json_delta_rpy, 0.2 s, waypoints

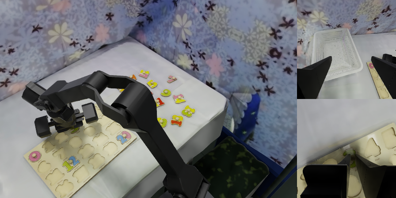R 433 -85 23, 36 -13 -92, -29 -96 2, 7. L 353 231 289, 77 -1 -64, 0 -100 1, 86. Camera -126 -18 698, 55 -38 -74, -60 -80 -3

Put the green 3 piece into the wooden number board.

{"right": {"rotation": {"roll": 0.2, "pitch": 0.0, "yaw": -0.5}, "grip": 0.32}, "left": {"position": {"x": 0.0, "y": 0.0, "z": 0.3}}}
